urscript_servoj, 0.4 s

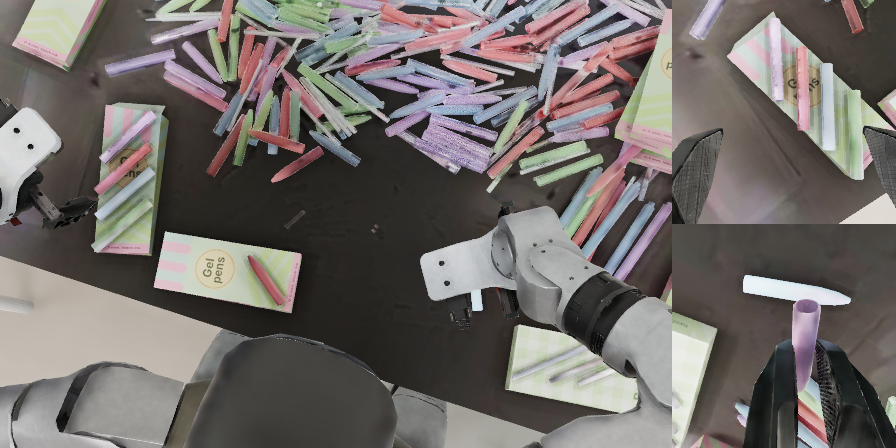R joints -101 -61 112 -20 22 27 49, 238 -139 49, -2 -1 -100, 85 53 -2, 10. L joints 26 62 47 -19 -18 52 -70, 188 324 100, 48 -28 -83, -49 -87 1, 82. Camera 92 -3 951, 15 5 -99, 32 -95 0
servoj([-1.7676, -1.0611, 1.9530, -0.3548, 0.3789, 0.4741, 0.8606]) # right
rq_move(223) # right
servoj([0.4456, 1.0858, 0.8152, -0.3253, -0.3157, 0.9025, -1.2243]) # left
rq_move(2) # left

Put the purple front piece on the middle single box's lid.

servoj([-1.8009, -0.9271, 1.9272, -0.2956, 0.3027, 0.3694, 0.8573]) # right
rq_move(255) # right
rq_move(0) # left
